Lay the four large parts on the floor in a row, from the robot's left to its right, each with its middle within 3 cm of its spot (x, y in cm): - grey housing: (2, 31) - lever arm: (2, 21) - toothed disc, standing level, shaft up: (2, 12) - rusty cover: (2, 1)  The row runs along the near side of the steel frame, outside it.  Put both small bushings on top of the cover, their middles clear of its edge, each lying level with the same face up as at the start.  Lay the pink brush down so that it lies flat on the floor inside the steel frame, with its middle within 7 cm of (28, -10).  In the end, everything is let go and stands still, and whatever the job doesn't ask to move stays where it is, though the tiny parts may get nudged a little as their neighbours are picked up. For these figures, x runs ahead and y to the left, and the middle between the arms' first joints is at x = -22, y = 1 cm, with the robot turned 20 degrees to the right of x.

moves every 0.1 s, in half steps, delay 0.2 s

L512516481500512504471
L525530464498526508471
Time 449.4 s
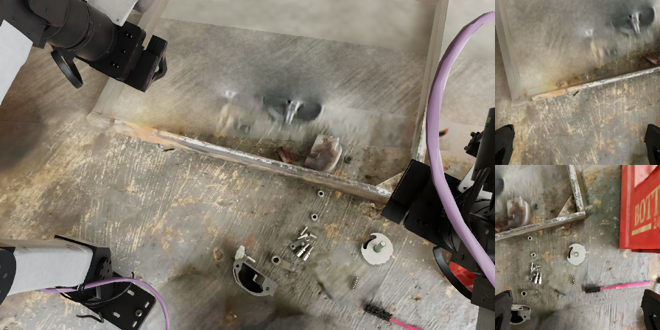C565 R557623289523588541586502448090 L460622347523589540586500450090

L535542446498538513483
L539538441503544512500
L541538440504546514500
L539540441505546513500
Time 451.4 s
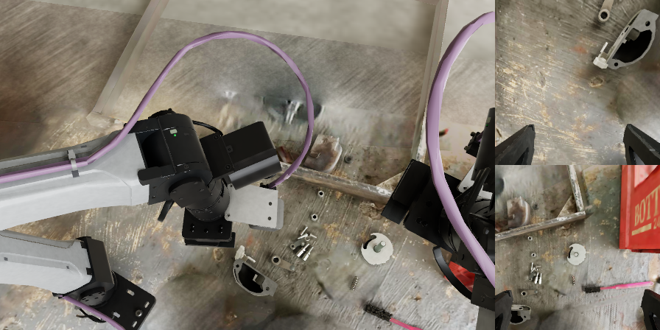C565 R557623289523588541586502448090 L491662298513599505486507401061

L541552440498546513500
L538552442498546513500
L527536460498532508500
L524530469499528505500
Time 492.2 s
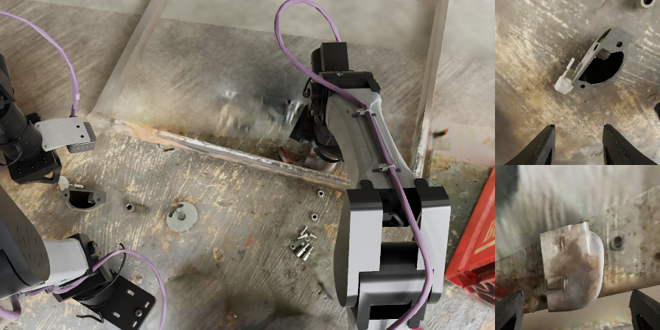C565 R538685343513598517587497451073 L415670325501600499546498411032

R493522497497494507500
R490514499497496507500
R487508501499496505500
R484506500499494505500
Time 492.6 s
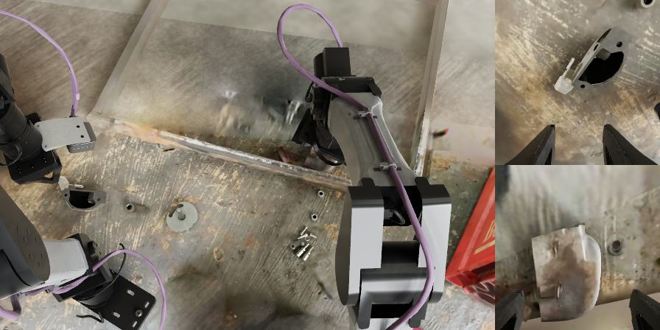C565 R539688342513598517587497451073 L415670325501600499546498411032

R484504500499494505500
R483504499497494507500
R482504497497496507500
R482504497497496507500
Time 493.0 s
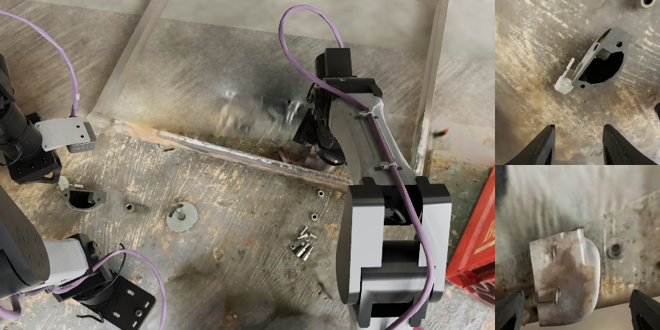C565 R539688343513598518587497451073 L415670325501600499546498411032

R482504497497496507500
R482504497497496507500
R482504497497496507500
R483504499497496507500
R485502498497496507500
R488500500499496505500
R489496502
R490494503
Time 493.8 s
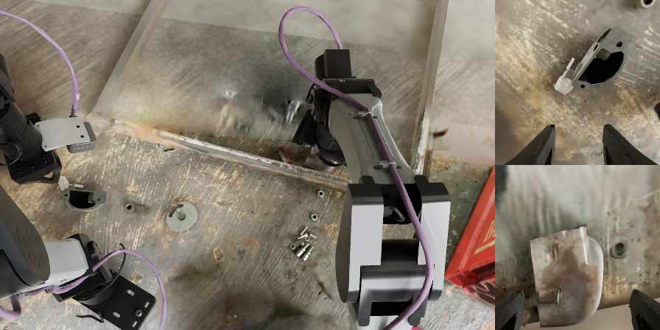C565 R539689343512598517587498451073 L415670325501600499546498411032

R492494502
R492494502
R490494503
R490494503
R490494503
R492494502
R492494502
R495494503
R495494503
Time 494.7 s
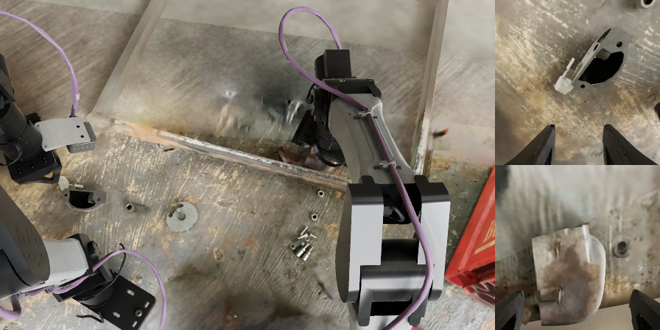C565 R538689342511598517588498452073 L415670325501600499546498411032

R495494503
R494508506
R494518506
R496520505
R498522504
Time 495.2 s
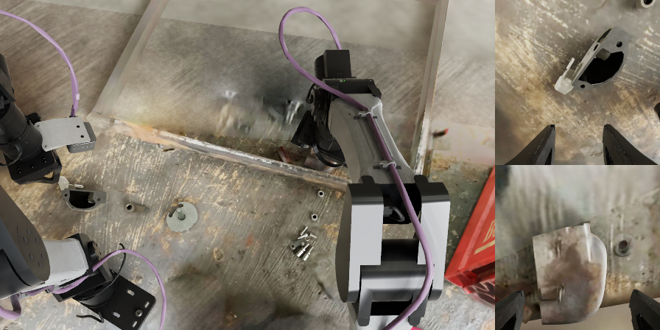C565 R538690342510598516588498452073 L415670325501600499546498411032

R497524502
R496526500
R496528498
R496526498
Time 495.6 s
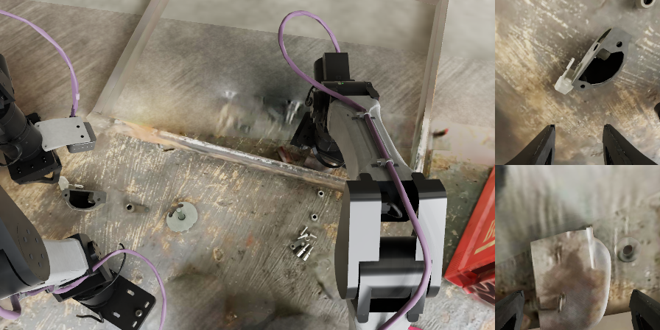C565 R538692343510598516588499452073 L415670325501600499546498411032

R497520499
R497518499
R497516499
R497514499
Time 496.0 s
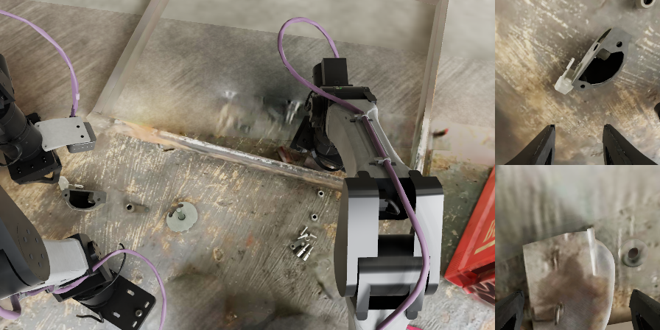C565 R538695343510598516588499452073 L415670325501600499546498411032

R496512498
R498510497
R498508497
R498508497
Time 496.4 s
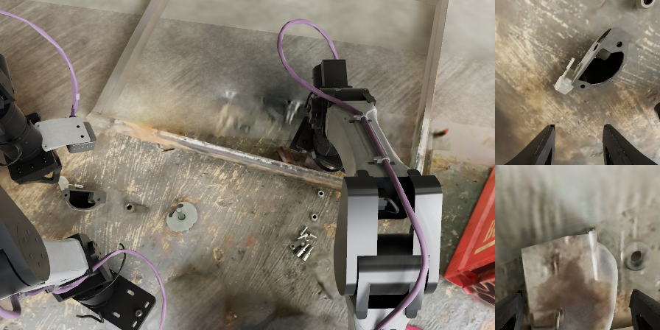C565 R538696343510598517588499452073 L415670325501600499546498411032

R496506498
R496506498
R498506497
R498506497
R498506497
R498504497
R499504498
R499504498
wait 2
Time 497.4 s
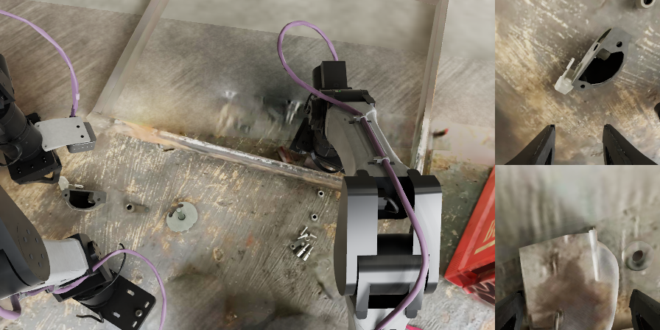C565 R538697343510598516588499452073 L415670325501600499546498411032

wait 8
R500500500500500500460
R500500500500500500460
R500500500500500500460
R500500500500500500460
R499500498500500500460
